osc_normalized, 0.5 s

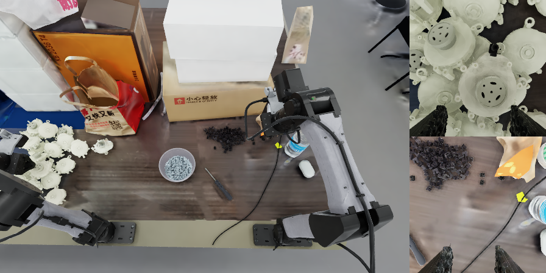R 295 -240 248, 29 6 -96, 20 -98 0, 35. L 206 591 126, 25 -4 -97, -12 -99 1, 49. Camera -44 -37 858, 45 0 -89, 1 -100 0

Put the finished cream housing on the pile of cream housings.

[0.055, 0.252, -0.174, -0.027, 0.097, 0.100, 0.28, -0.130, -0.104, 0.115, 0.012, -0.006, 0.336, -0.07]
